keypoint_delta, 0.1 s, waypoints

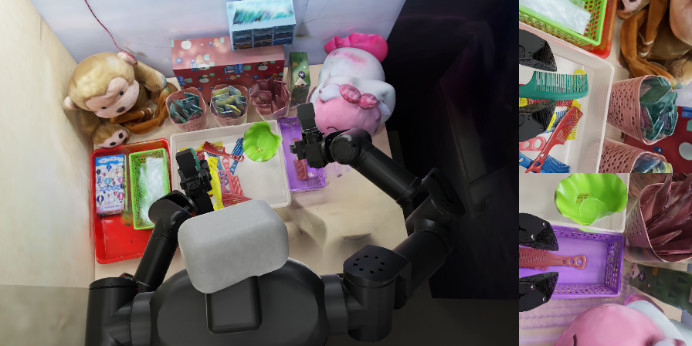R 122 1199 468, -6 91 42, 98 -3 21, 28. L -235 1217 409, -23 70 67, 94 0 33, 39. Camera 1313, -1 95 30, 100 1 0

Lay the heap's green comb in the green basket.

R500500501500500498500500498 L480492505470494494543495521
